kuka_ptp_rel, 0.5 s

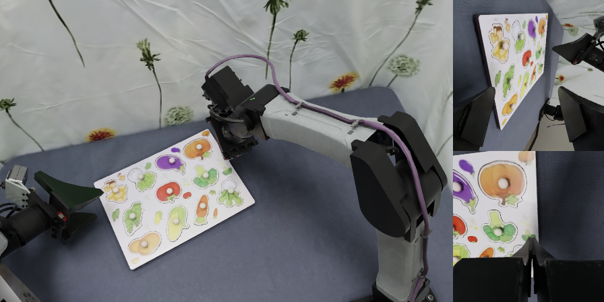R joints 27 114 85 -36 1 18, 391 -40 55, 38 18 -91, 18 -98 -12, 0. L joints 29 105 56 -24 65 -9, 339 260 79, 55 -73 -41, 11 -42 90, 87. Camera -11 74 805, 48 -13 -87, -27 -96 0

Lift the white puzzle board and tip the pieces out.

R: PTP_REL {A1 0.04, A2 0.11, A3 -0.10, A4 0.13, A5 0.07, A6 0.06}
R: GRIP(0.3)
L: PTP_REL {A1 0.09, A2 -0.24, A3 -0.63, A4 1.38, A5 0.23, A6 -0.75}
